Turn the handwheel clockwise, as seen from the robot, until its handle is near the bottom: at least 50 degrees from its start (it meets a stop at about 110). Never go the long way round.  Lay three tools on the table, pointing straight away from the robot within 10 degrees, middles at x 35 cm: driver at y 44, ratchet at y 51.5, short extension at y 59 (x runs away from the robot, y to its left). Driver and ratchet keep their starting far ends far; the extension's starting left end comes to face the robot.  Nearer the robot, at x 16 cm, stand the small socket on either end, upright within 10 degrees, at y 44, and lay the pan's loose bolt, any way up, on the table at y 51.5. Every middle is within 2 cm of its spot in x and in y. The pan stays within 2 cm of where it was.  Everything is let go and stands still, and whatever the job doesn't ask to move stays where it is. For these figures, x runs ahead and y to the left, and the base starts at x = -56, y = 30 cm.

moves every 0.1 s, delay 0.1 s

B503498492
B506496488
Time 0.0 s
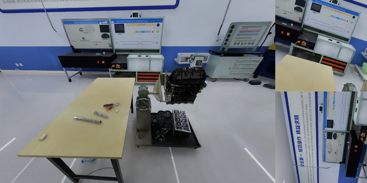C532 R623505256499485599501599515072e683563195 L390509304500488599595470497072e341530291 E500532

B509494484
B511493481
B512492480
B512492480
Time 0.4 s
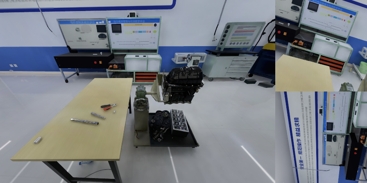C532 R624504253500485599501599515072e683562192 L392508305501488599595470495072e343529292 E500532

B512492480
B512492480
B512492480
B512492480
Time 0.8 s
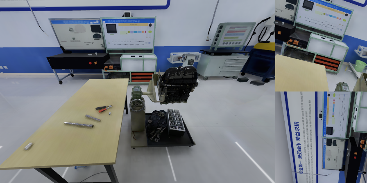C532 R624504256500485599501599515072e683562195 L391508305500488599595470496072e342529292 E500532

B512492480
B512491480
B512491480
B512492480
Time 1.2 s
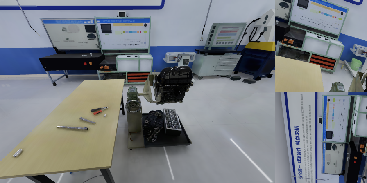C532 R623507259499485599501599515072e682565199 L390511309500488599595470496072e341532296 E500532

B512492480
B512492479
B512492479
B513492479
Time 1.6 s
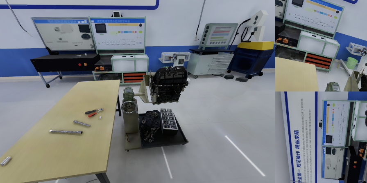C532 R626499258499485599501599515072e686557197 L393503307500488599595470496072e344523294 E500532

B513492480
B514493480
B515494480
B516496480
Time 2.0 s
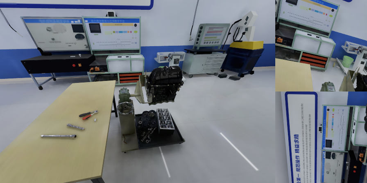C532 R625501257499485599501599515072e684559197 L392505307500488599595470496072e343526293 E500532

B516496480
B516497480
B516497480
B517497480
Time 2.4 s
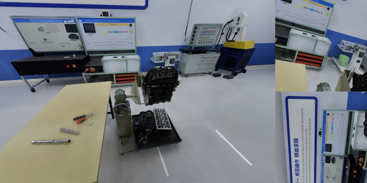C532 R623504255499485599501599515072e682562195 L390508305500488599595470496072e341529291 E500532

B517497480
B517497480
B517497480
B517497479
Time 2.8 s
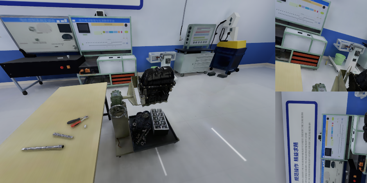C532 R623504255500485599501599515072e683562194 L391508305500488599595470496072e342529292 E500532

B517497480
B517497480
B517497480
B517497480
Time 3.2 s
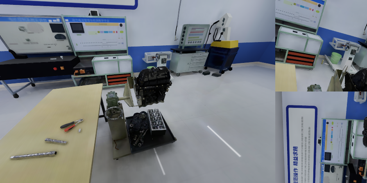C532 R624503256499485599501599515072e684561196 L391507305500488599595470496072e342528292 E500532

B517497479
B517497479
B517497480
B517497480
